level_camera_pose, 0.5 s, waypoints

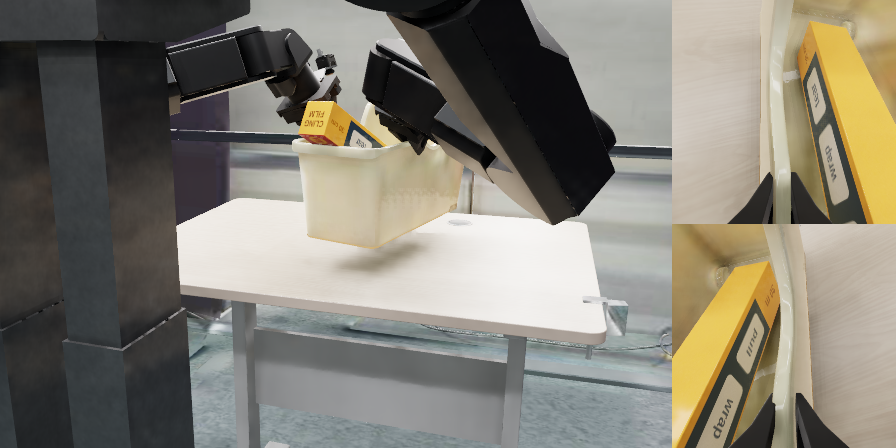R 128 141 1037, 16 73 66, 78 32 -54, 10. L -4 135 1123, 50 80 32, 79 -28 -55, 8. Camera 342, 0 25 97, 100 0 0
R532535509516573566578532446010 L499534531550580532579472445008

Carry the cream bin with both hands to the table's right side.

R553539498532574559561531427000 L528537528556581516561472426000
